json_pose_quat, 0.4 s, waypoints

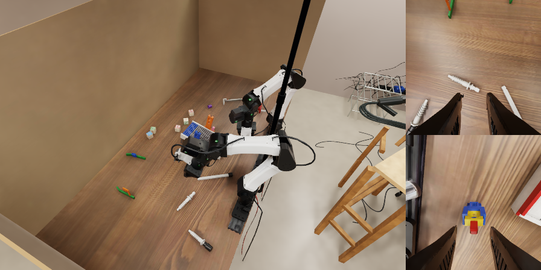R 132 -92 90, 0 0 -100, 95 33 0, 41. L 259 329 203, 50 8 -86, 16 -99 0, 28. Camera -65 832 1046, 31 -62 -72, -90 -44 0
{"right": {"position": [0.132, -0.092, 0.090], "rotation": [0.001, -0.580, -0.814, 0.000], "gripper": 0.041}, "left": {"position": [0.259, 0.329, 0.203], "rotation": [0.022, -0.962, -0.076, -0.260], "gripper": 0.028}}

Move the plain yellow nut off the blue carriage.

{"right": {"position": [0.133, -0.093, 0.079], "rotation": [-0.003, -0.578, -0.816, 0.001]}, "left": {"gripper": 0.029}}
